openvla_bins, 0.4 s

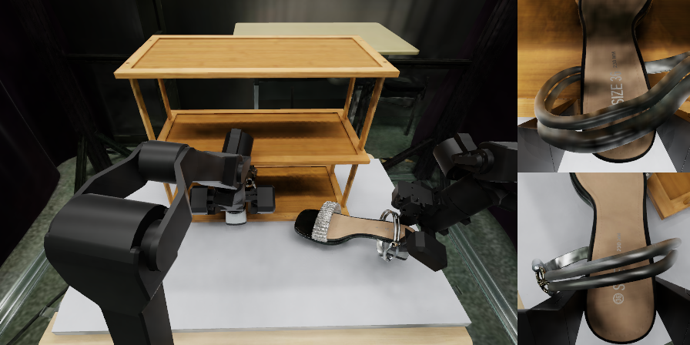R 283 133 557, -40 59 70, 39 -58 72, 49. L -59 88 666, -2 37 93, 100 -1 3, 65. Camera 543, 0 -76 -65

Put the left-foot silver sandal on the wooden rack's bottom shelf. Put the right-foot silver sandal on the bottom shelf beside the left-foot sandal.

44 121 139 140 201 209 88 125 154 94 131 130 128 194
